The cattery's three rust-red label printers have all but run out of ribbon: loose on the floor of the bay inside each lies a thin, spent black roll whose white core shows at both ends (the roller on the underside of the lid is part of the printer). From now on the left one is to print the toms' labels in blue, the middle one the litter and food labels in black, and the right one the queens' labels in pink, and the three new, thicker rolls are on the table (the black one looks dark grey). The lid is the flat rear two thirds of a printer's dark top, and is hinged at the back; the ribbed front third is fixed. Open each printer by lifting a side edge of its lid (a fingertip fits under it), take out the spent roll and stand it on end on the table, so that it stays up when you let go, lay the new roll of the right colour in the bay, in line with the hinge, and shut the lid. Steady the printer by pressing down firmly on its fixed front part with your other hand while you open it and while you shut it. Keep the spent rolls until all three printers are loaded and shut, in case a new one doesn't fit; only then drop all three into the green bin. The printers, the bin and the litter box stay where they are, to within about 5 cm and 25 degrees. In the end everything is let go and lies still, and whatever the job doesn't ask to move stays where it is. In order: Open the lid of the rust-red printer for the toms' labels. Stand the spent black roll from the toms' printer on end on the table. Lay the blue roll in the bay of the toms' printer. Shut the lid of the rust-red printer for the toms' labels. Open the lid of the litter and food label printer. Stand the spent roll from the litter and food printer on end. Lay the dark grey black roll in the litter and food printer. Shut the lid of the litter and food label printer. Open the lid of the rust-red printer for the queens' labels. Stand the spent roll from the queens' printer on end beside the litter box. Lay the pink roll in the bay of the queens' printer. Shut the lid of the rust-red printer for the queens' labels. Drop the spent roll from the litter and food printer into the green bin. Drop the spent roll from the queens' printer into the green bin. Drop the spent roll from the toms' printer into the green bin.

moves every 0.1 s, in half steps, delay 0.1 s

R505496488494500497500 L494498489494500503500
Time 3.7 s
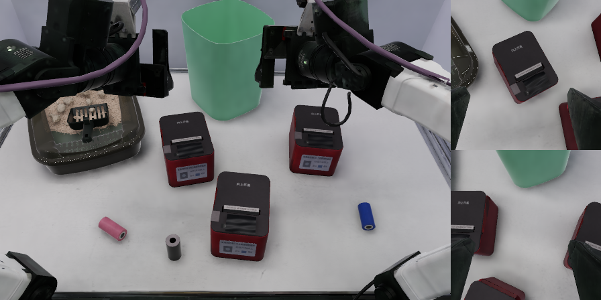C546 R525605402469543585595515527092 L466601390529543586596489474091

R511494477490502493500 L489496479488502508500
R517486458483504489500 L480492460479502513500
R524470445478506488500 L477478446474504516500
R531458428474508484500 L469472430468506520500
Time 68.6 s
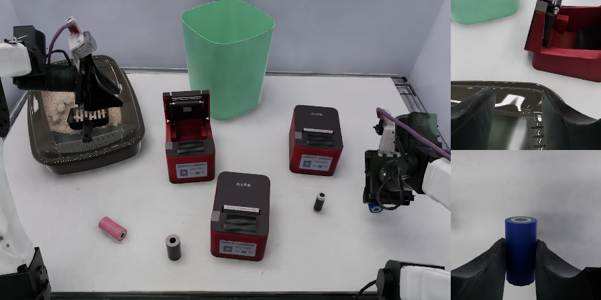C546 R577661372502582558600500496027 L443637424591526532533500406042

R429466532500466503490
R426466538503466503490
R431472536503466503490
R424472538506464503490
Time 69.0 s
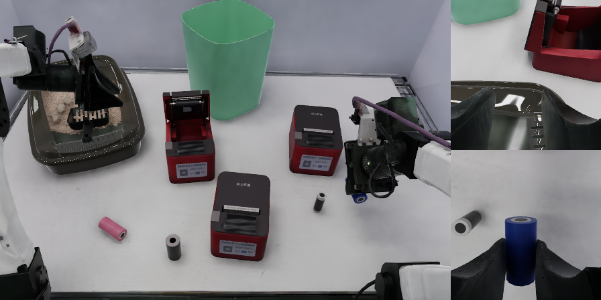C546 R567657375492583556599501513027 L443637424591526532533500406042

R424468541506464503490
R428468542507466504490
R422466545509464505490
R420466545509462505490
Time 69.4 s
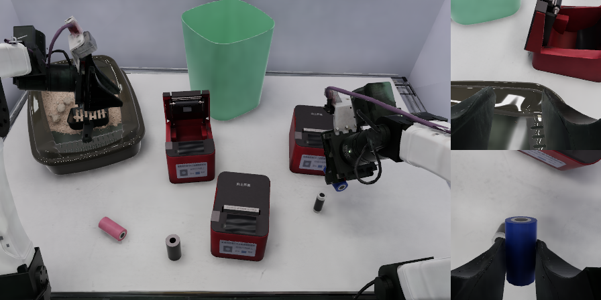C546 R556654380482582554595501530027 L443637424591526532533500406042

R424468544510464504490
R415466547510460504490
R415468547512460505490
R422470545510464507490
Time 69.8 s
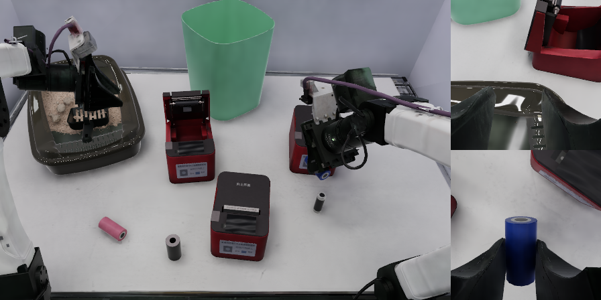C546 R546651385472582550589502546027 L443637424591526532533500406042

R417472545510462507490
R412472547510458507490
R418472544510462507490
R411474543510458507490
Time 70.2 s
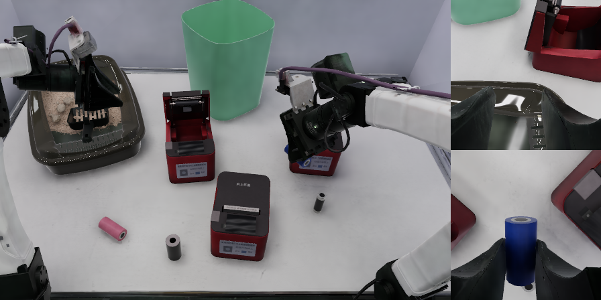C546 R536649391463581546580502561027 L443637424591526532533500406042

R411476540510458507490
R418478535507462507490
R413482534507458507490
R412486533506456505490
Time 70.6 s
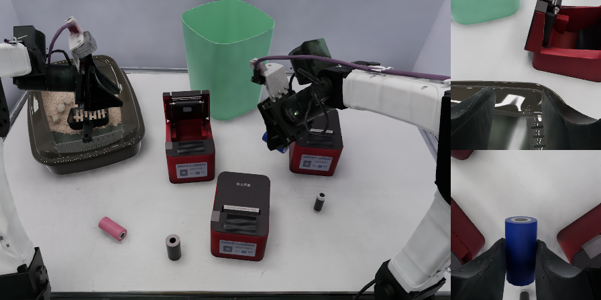C546 R525647397454579541568501574027 L443637424591526532533500406042

R420488527506460505490
R415490527504458507490
R413492523503456506490
R422490523503460506490
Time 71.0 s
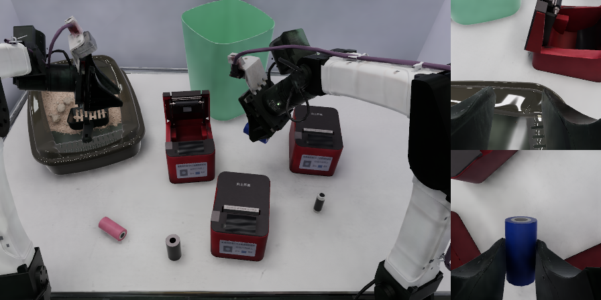C546 R516646402447577535555500583027 L443637424591526532533500406042

R414492521503458506490
R413496517502456504490
R420494516502460504490
R421496514500460506490
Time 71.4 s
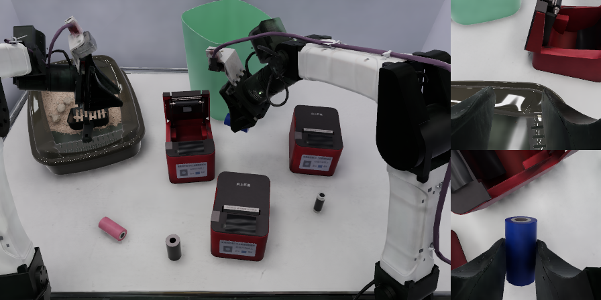C546 R503645409440576526538498593027 L443637424591526532533500406042

R434500504499462504490
R435496505499464504490
R448498498499470504490
R453500492497474503490
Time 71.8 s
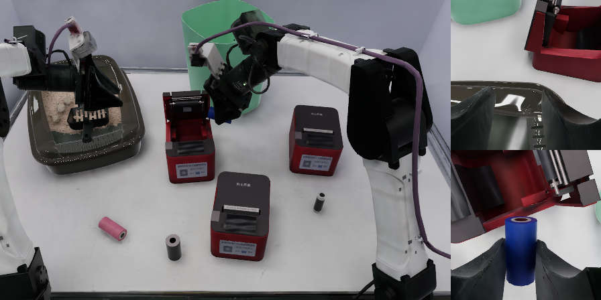C546 R495645414436575518523497597027 L443637424591526532533500406042

R459500489494478503490
R460498493496480504490
R461500491496480504490
R466502487494482503490
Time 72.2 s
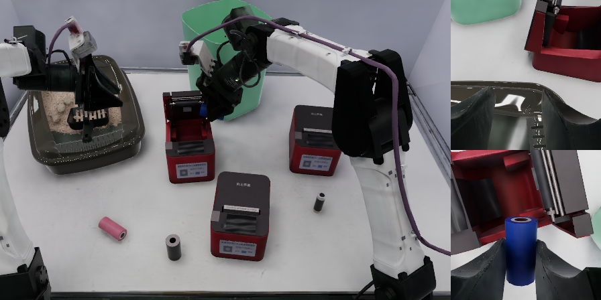C546 R490645415435575513516496599027 L443637424591526532533500406042

R470500485494486503490
R470500485496486504490
R470500485496486504490
R470498488496486504490
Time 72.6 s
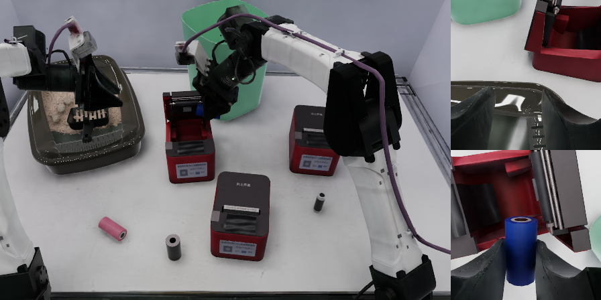C546 R488645416434575510511496599027 L443637424591526532533500406042

R473498485496488504490
R478502482494490503490
R481502479494492503490
R481500482496492504490
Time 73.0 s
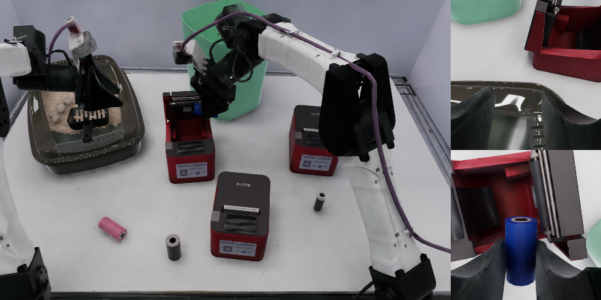C546 R487645416434575508509496600027 L443637424591526532533500406042

R480498484496494504490
R483500486496494504490
R487500491
R496500496
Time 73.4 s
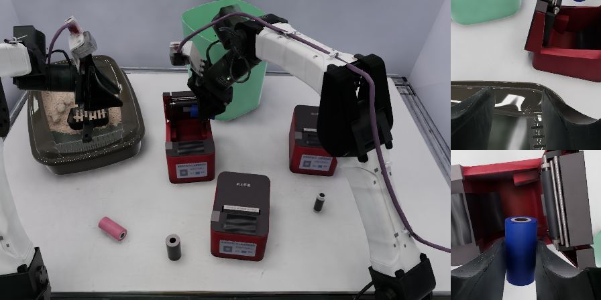C546 R485645415433574506506498600027 L443637424591526532533500406042

hold
hold
R503498503
R503498503
